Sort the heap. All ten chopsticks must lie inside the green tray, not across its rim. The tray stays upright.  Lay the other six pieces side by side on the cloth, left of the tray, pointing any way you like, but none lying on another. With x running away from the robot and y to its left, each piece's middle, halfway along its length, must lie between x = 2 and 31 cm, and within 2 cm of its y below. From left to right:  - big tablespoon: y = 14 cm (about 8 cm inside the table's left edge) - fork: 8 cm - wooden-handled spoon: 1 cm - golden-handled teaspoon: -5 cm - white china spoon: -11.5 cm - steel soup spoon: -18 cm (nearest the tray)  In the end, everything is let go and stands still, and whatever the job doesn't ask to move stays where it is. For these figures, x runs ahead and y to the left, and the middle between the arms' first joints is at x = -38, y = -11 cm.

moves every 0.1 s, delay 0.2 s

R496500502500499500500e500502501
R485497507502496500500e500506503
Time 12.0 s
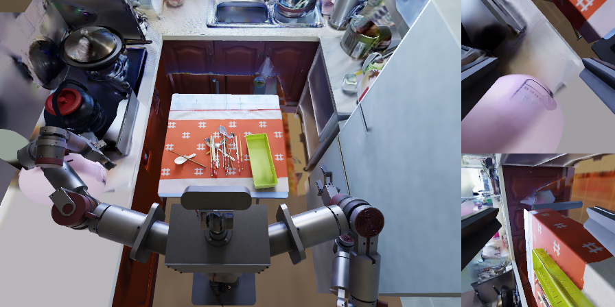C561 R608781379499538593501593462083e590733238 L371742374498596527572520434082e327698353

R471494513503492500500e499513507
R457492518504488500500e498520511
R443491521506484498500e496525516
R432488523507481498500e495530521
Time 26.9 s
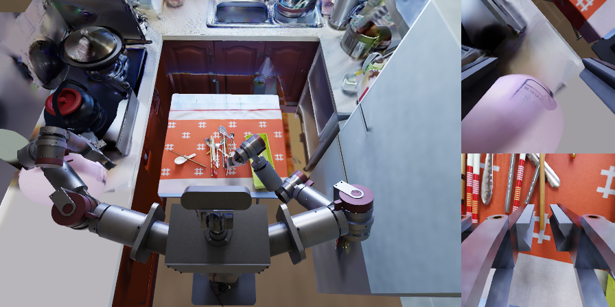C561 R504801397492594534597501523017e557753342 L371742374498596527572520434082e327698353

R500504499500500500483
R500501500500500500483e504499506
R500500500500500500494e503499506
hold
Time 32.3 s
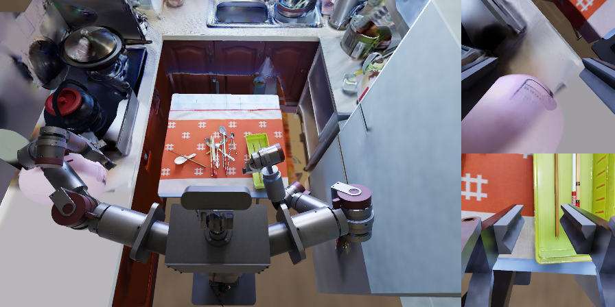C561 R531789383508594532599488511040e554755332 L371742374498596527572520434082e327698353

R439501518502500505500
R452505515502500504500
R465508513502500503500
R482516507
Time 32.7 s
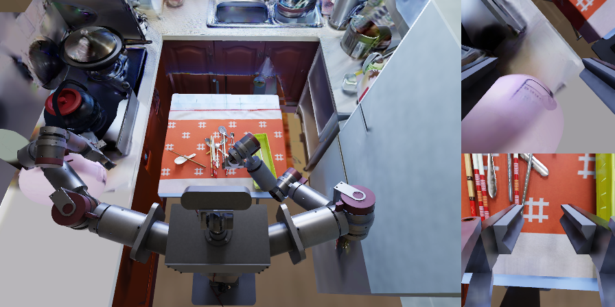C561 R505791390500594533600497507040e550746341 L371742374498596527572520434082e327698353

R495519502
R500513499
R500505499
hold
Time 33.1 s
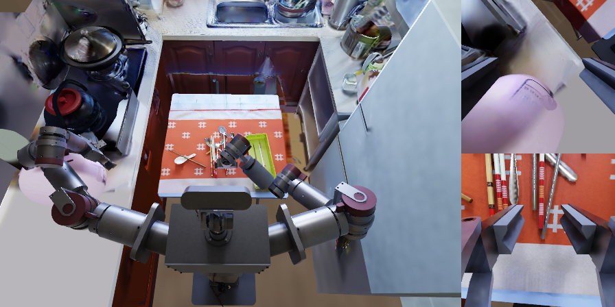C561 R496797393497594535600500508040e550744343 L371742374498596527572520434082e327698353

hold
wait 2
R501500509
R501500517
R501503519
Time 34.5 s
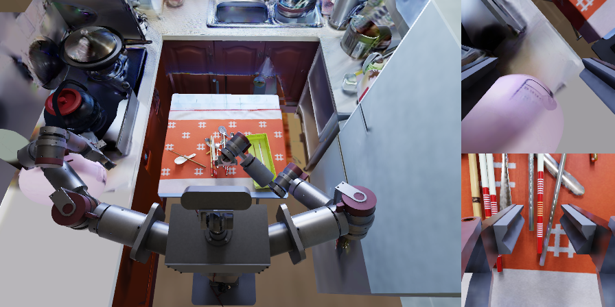C561 R495804400497594535600500508040e551745345 L371742374498596527572520434082e327698353

R500500499499500500493e503498506
R501498502500500500488
R500498501500500500492
R500499500500500500488
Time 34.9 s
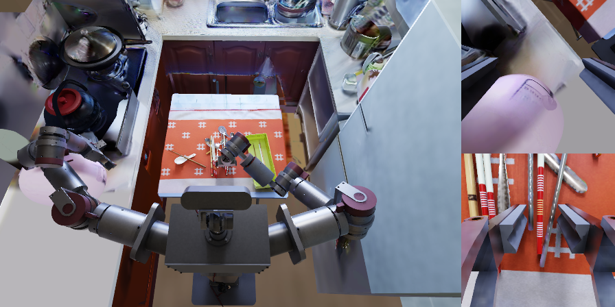C561 R496806400497594534600500508033e552745346 L371742374498596527572520434082e327698353

R500499500500500500492
R500499500500500500476
R500499500500500500480
R500499500500500500489
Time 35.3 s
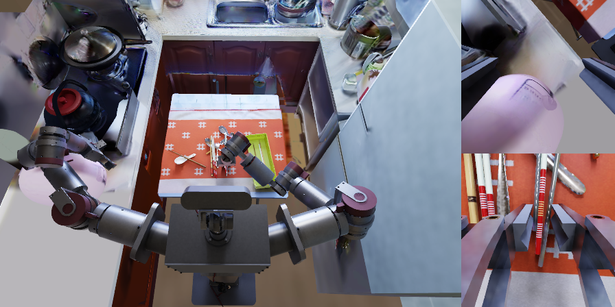C561 R496805400497594534600500508016e552744346 L371742374498596527572520434082e327698353

R500500500500500500491
R500494500500500500492
R500488500500499500491
R499476500500500504491
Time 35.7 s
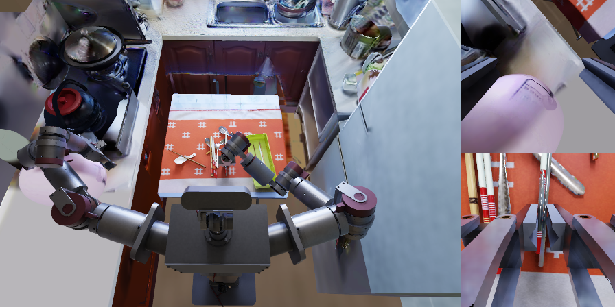C561 R496805400498594534600500507009e552744346 L371742374498596527572520434082e327698353

R499467500500500507492
R500470501499500507491
R500474502499500506492
R501485502500500503491
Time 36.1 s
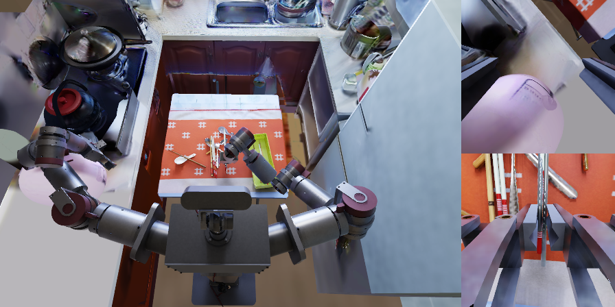C561 R496795400492594533600506508009e553743348 L371742374498596527572520434082e327698353

R501495501
hold
hold
hold
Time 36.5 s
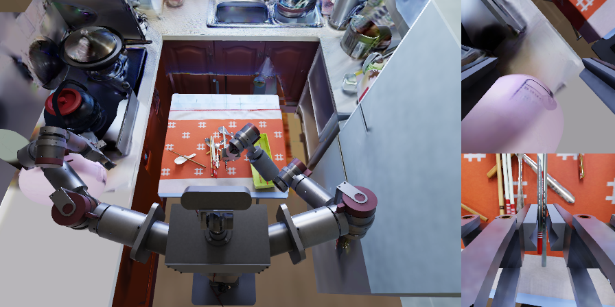C561 R496790400488594533599510508009e554742350 L371742374498596527572520434082e327698353

hold
hold
hold
hold
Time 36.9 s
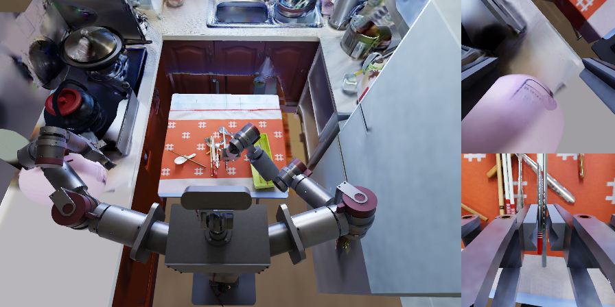C561 R496790400488594533599510508009e554742350 L371742374498596527572520434082e327698353

hold
hold
hold
hold
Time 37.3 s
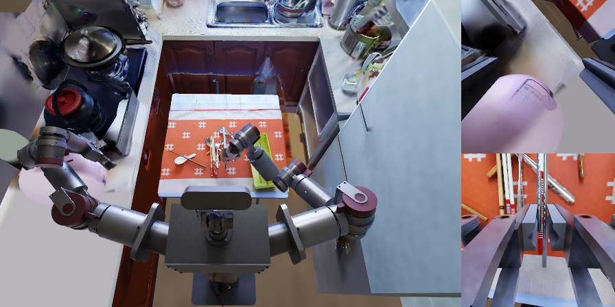C561 R496790400488594533599510508010e554742350 L371742374498596527572520434082e327698353

hold
R511500497500500499490
R522499495500500497490
R540500490500499494490
R554499486500498492490
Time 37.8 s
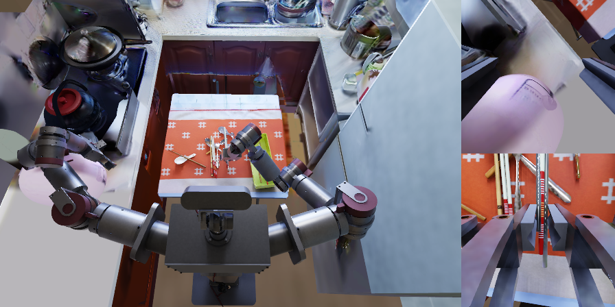C561 R498789399489594533599509508012e555744350 L371742374498596527572520434082e327698353

R562500485499499491490
R563499485499499491490
R563499485499498491490
R561499486499499491490
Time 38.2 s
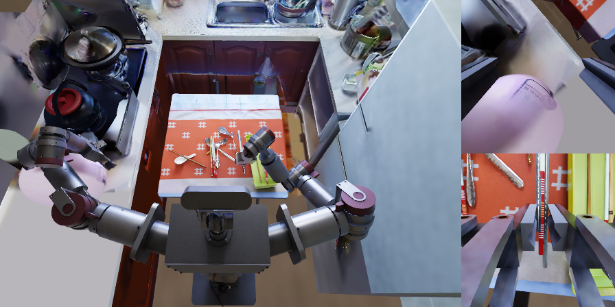C561 R520788394499595533599498511012e564748353 L371742374498596527572520434082e327698353

R545509491500500493490
R542518496500498493490e478541433
R520525498500499497490e461553411
R505530497e454552406
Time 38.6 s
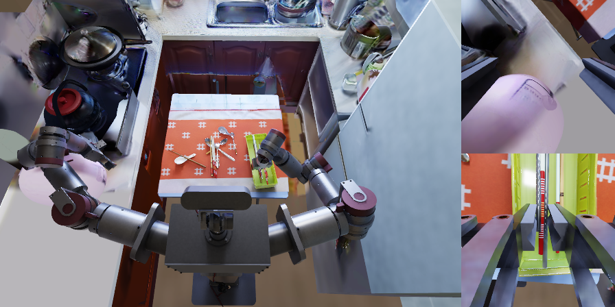C561 R540790389508594532598488513012e577749359 L371742374498596527572520434082e327698353

R510534490496504499490e467537424
R512532486495505498490e486521453
R503516491498503499516
R500504498500500500516
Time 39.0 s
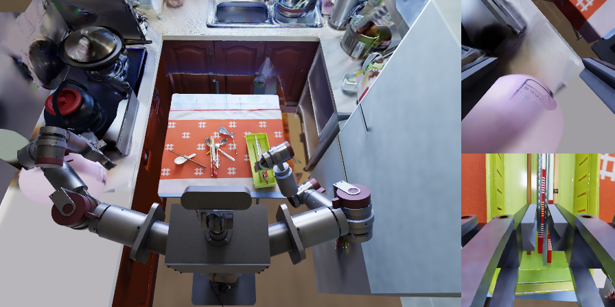C561 R543799389508594533598486515011e571762339 L371742374498596527572520434082e327698353

R500501500500500500513
hold
hold
hold
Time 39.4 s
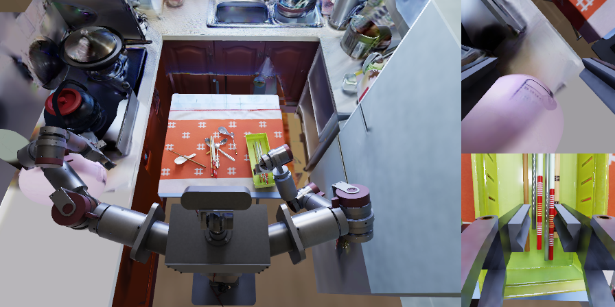C561 R544801388509594532598486513026e571764335 L371742374498596527572520434082e327698353

hold
hold
hold
hold
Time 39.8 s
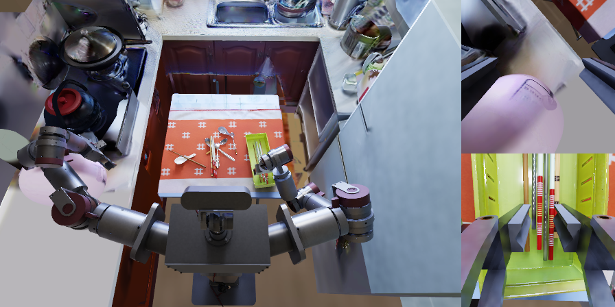C561 R544801388509594532598486513026e571764335 L371742374498596527572520434082e327698353

hold
R500490500
R500480500
R497470502500499501490
R493464502500499501490
R475475505502492503493
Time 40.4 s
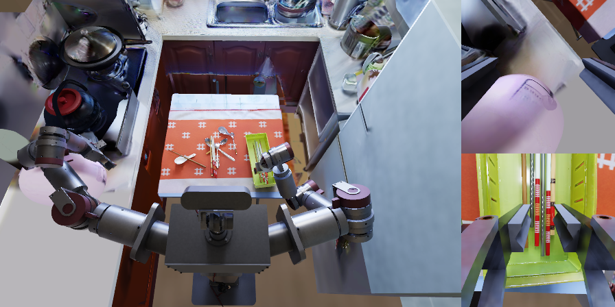C561 R544797388510595531598486513024e569761338 L371742374498596527572520434082e327698353

R458489506503485505500
R448497507503481506500
R442500508504479507500
R439501508504478507500
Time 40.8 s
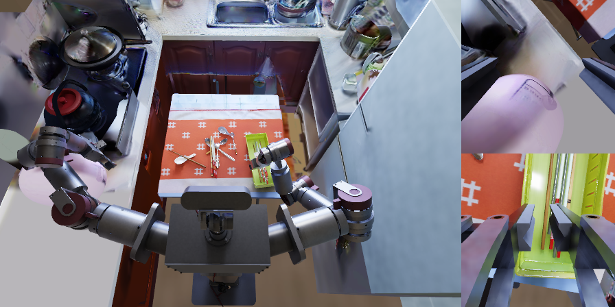C561 R532788390500594535596490528016e563757340 L371742374498596527572520434082e327698353

R440501507503478506500e500496507
R440500508503479507500e502495512
R441500510504478507500
R441500509504479507500
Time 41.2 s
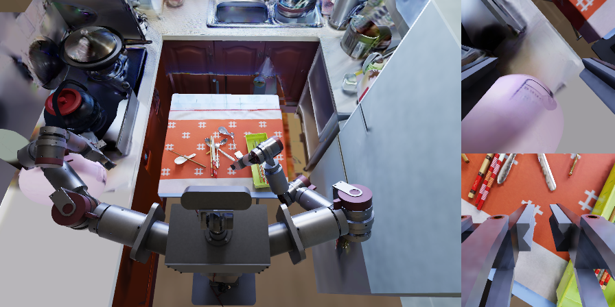C561 R506789393479591536582497557016e560755340 L371742374498596527572520434082e327698353

R441500508503479506500
R442500508503479506500e498487516
R442499508503480507500e497485518
R457505508503485505500
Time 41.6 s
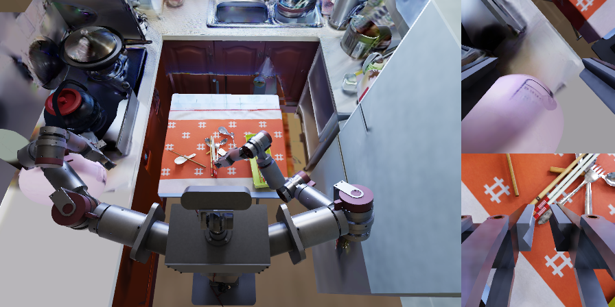C561 R481789397460586531560499580016e559752343 L371742374498596527572520434082e327698353

R470511506502490504500
R485517502501495502500
R497519500
R500512499
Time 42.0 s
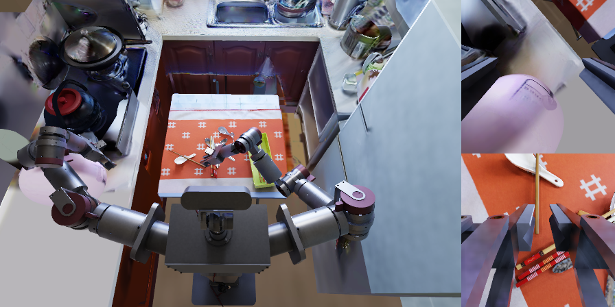C561 R465793401449582525542499591016e558749347 L371742374498596527572520434082e327698353

R500505499
hold
hold
hold
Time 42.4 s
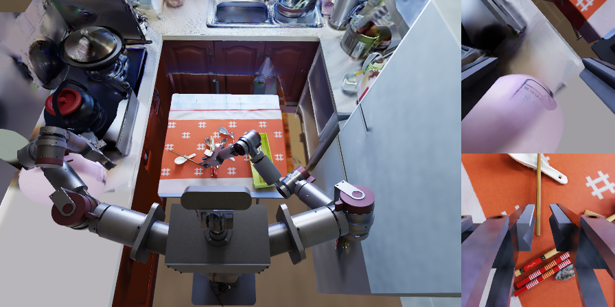C561 R465796401448582525542499591016e559750346 L371742374498596527572520434082e327698353

R492500502
R483500505
R481502505
R484507504
R492512502
R497514500
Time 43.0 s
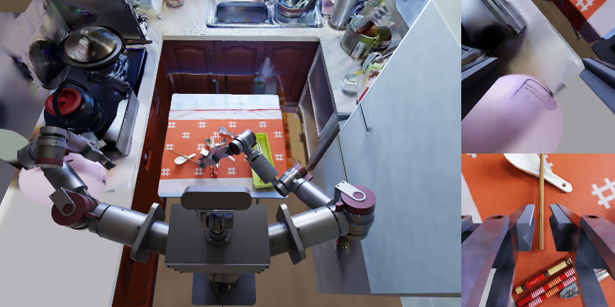C561 R459798402448582524542500591016e555747347 L371742374498596527572520434082e327698353

R499513500
R500511499
R500508499
R500506500
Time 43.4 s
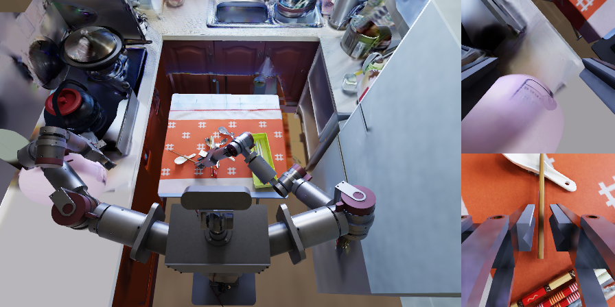C561 R458803403448582525542499591016e555747346 L371742374498596527572520434082e327698353

R500503500500500500484e503500504
R500501500500500500484e503499504
R501500501500500500494
hold
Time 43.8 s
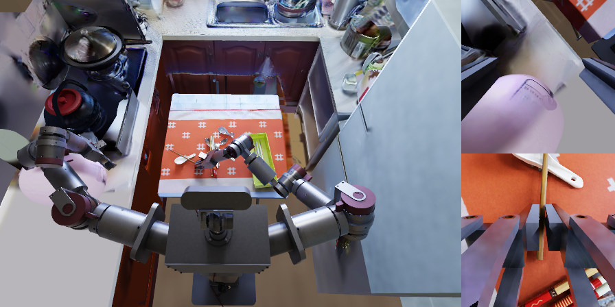C561 R457805401448582524541500591005e555747346 L371742374498596527572520434082e327698353

hold
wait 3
R500494500
R500489500
R500477500
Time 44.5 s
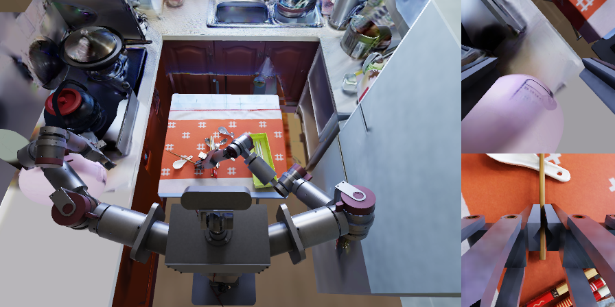C561 R457805401448582524541500591004e555747346 L371742374498596527572520434082e327698353

R500468500
R499468501
R499472501
R499484501
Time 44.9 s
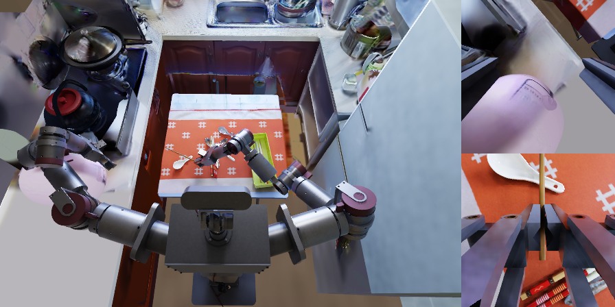C561 R457796401448582524542500591004e554745348 L371742374498596527572520434082e327698353

R499494501
hold
hold
hold
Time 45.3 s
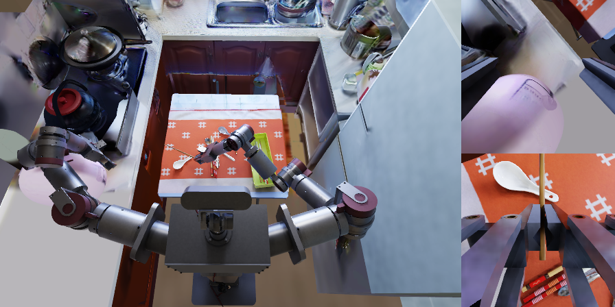C561 R457790402448582524542500591004e554742350 L371742374498596527572520434082e327698353

hold
R510500498500504500496
R520500496500507499496
R537501492499512499496
R550501491499517499496
R557503490499519499496
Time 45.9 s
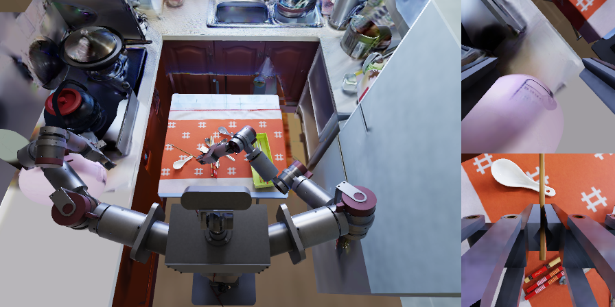C561 R463789401450582528549500587004e556746348 L371742374498596527572520434082e327698353

R561502489499520499496
R563502489499521498496
R562502489499521498496e522516495
R560501489499520499496e522513498
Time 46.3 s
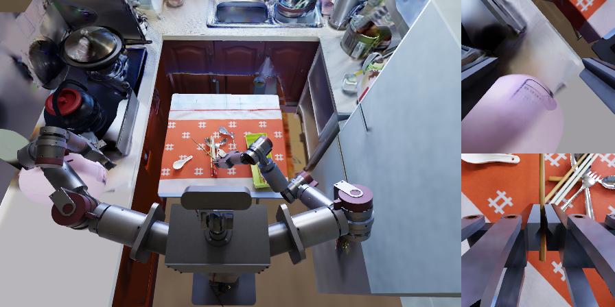C561 R487788397461583540572501569004e564757342 L371742374498596527572520434082e327698353

R562500490499520498496
R562501489499521499496
R561500489499521499496
R558501490499520499496
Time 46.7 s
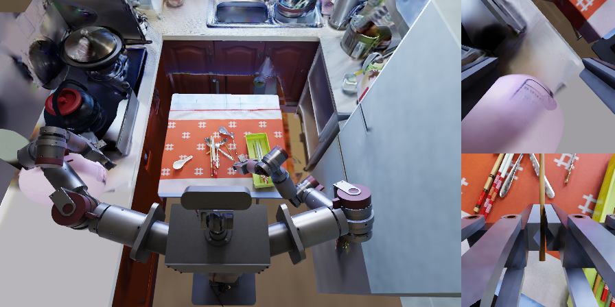C561 R512788392476584548590501543004e572762340 L371742374498596527572520434082e327698353

R553501490499519499496
R537513493499513499496
R522523496500507499496
R511528497
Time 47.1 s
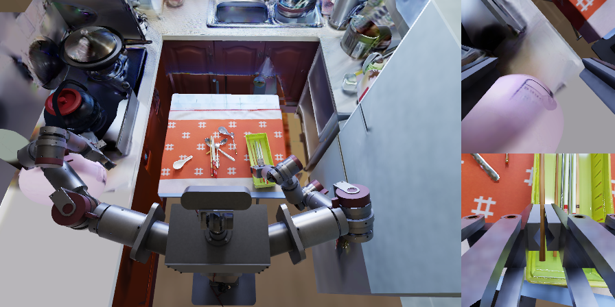C561 R534788388491585552599500517004e577766337 L371742374498596527572520434082e327698353

R503527498
R501522499
R502516499e506507483
R501508499499500500514e502504488
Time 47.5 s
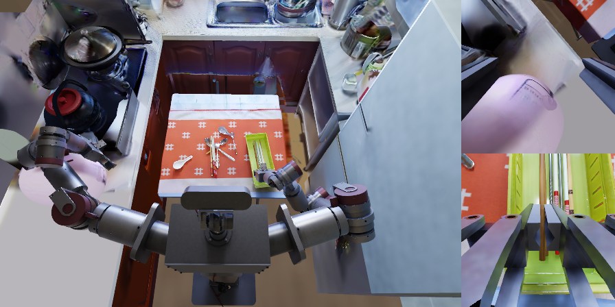C561 R538798387494585553599500512004e583770330 L371742374498596527572520434082e327698353

R500504498499500500514
R500501499500500500511
hold
hold
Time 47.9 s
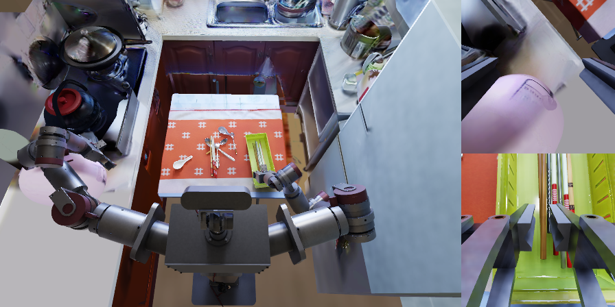C561 R539801388494585552599499511016e585772327 L371742374498596527572520434082e327698353

hold
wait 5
R500490500
R500479500
R494469501500500501525
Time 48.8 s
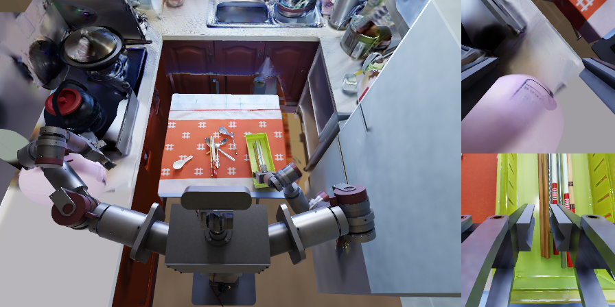C561 R539801387495585552599499511017e584771327 L371742374498596527572520434082e327698353

R490464501500499501525
R472476500501497500515
R456490499501496500500e467488499
R444498495499494500500e465488493
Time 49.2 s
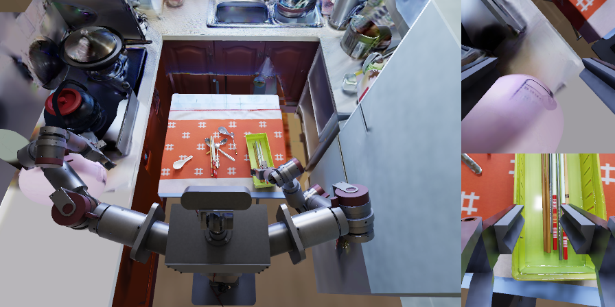C561 R536790387494586551599499513040e576767334 L371742374498596527572520434082e327698353

R438499494499493501500
R437499494500493500500
R436500494499493500500
R436499494499493500500e473475512
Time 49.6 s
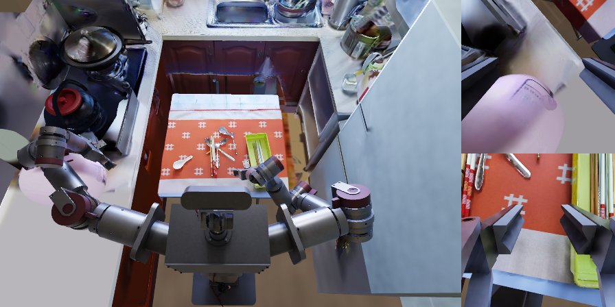C561 R514790385490586550598499520041e563761333 L371742374498596527572520434082e327698353

R437499494500493500500e480466534
R453503499501494500500
R466508502501495499500
R483514501
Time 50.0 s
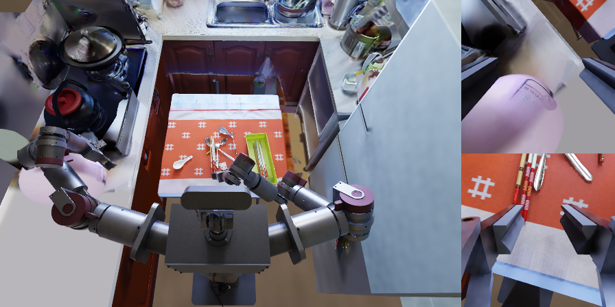C561 R489791383486587548596500528041e553752339 L371742374498596527572520434082e327698353

R496516502
R500512501
R501504500
hold
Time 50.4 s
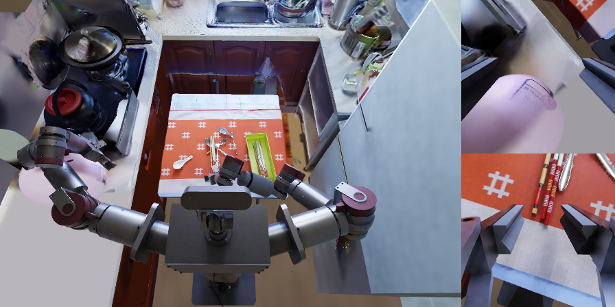C561 R481796382484586548595500533041e552747343 L371742374498596527572520434082e327698353

hold
R498501509
R496501517
R497504518500501501500
R497508516
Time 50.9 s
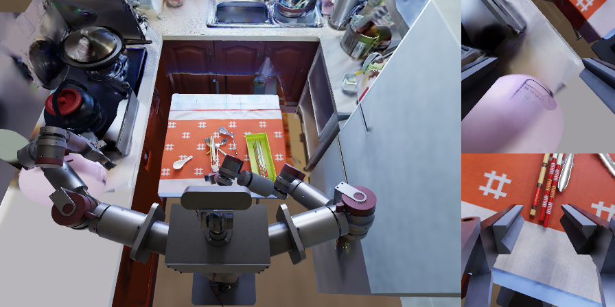C561 R481798385485587548595499532041e552748344 L371742374498596527572520434082e327698353

R499514509
R500516503e501509490
R501514500e500509489
R500512498
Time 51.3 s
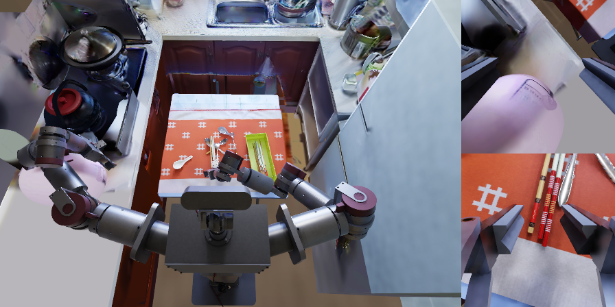C561 R480801391484586548595500531041e553748344 L371742374498596527572520434082e327698353

R500508499
R500506500
R500503500500500500494
R500500500500500500494
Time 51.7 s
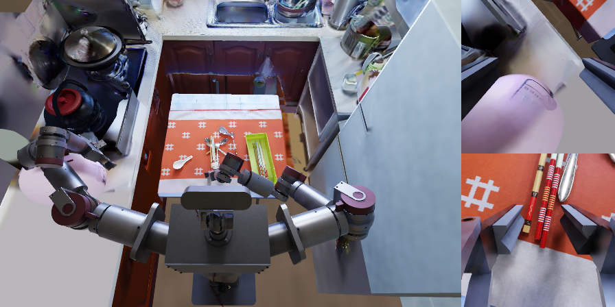C561 R480805391484586548595500531041e553750342 L371742374498596527572520434082e327698353

R501499500500500500489
R500499500500500500491
R500499500500500500487
R500498500500500500492
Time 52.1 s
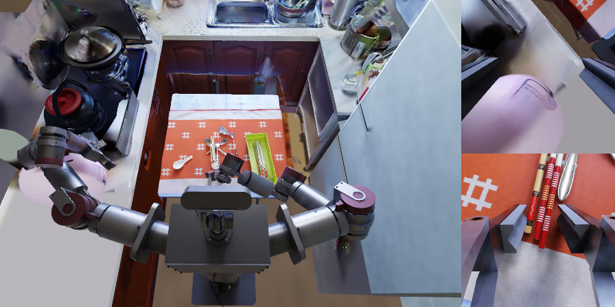C561 R481806391484586548595500531032e554750342 L371742374498596527572520434082e327698353

R500499500500500500474
R500499500500500500478
R500500500500500500487
R500500500500500500489
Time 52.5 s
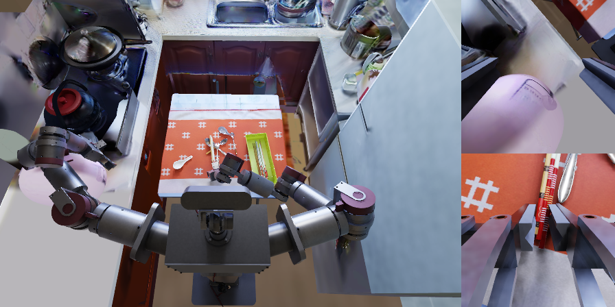C561 R480805391484586548595500531013e553750342 L371742374498596527572520434082e327698353

R500494499500500500489
R500488500500500500488
R499477500500500503490
R499467500499500507490
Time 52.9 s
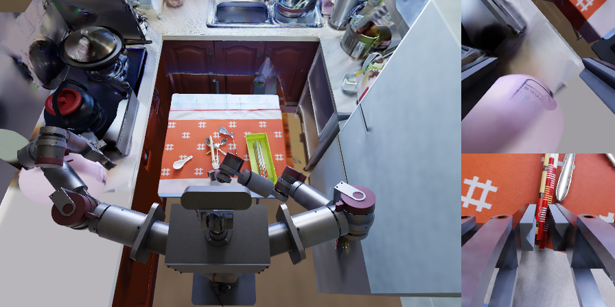C561 R481804391485586548595500530013e554750342 L371742374498596527572520434082e327698353

R500469501499500507490
R501474502500500506490e502500501
R500485501500500504490e500501498
R500497500
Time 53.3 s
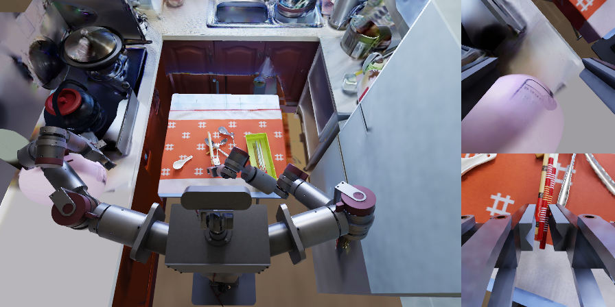C561 R480792390477585547595508531014e554749344 L371742374498596527572520434082e327698353

hold
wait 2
R510497499500501499490
R519495498500501497490
R536496497499501495490
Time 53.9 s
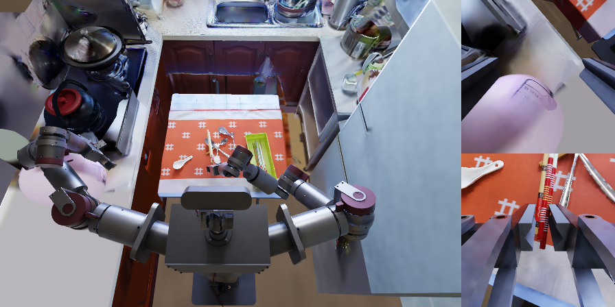C561 R480790390475585547594510531014e555749345 L371742374498596527572520434082e327698353

R549496496499501495490
R557498496499502494490
R560500495499502493490
R561500495499501493490
